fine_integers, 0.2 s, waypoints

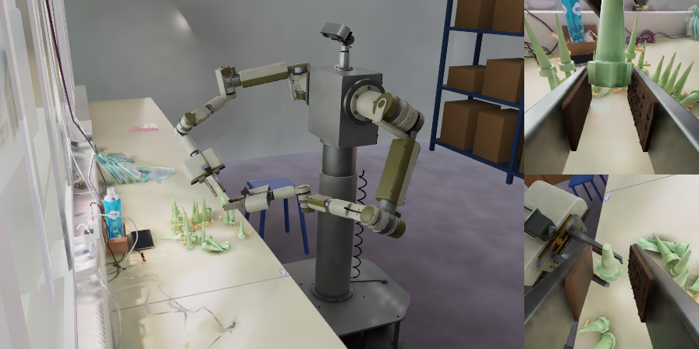R 506 -10 187, -32 70 -64, 94 12 -33, 29. L 478 6 130, 88 -40 -26, -42 -91 0, 28. Camera 941 1679 888, -32 -88 -34, -94 34 0
50624,-980,18716,-16400,-15968,-3696,2862,47794,635,13040,22518,-4905,17251,2762

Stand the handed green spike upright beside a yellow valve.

50537,-834,18499,-16377,-15921,-3656,436,47841,671,13080,22659,-4860,17159,2060
